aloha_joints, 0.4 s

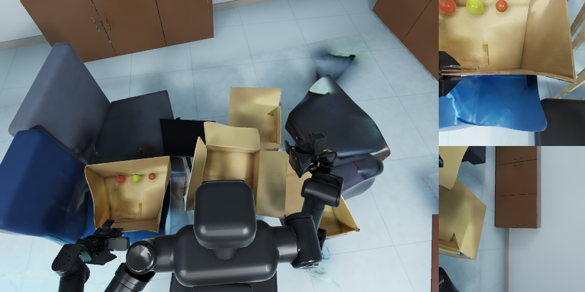R joints 4 -9 -28 -145 -1 68 43, 463 -343 431, 94 22 -26, 23 -97 1, 105. L joints 78 36 50 -119 -28 -27 -41, 168 462 186, 44 -21 -87, -88 8 -47, 6. Camera -115 10 1401, 49 -2 -87, -7 -100 -2
[1.366, 0.630, 0.870, -2.069, -0.495, -0.470, -0.723, 0.05, 0.067, -0.162, -0.495, -2.529, -0.010, 1.186, 0.743, 1.00]

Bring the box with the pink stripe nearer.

[1.371, 0.625, 0.860, -2.060, -0.503, -0.467, -0.719, 0.25, 0.067, -0.162, -0.495, -2.529, -0.010, 1.186, 0.743, 1.00]
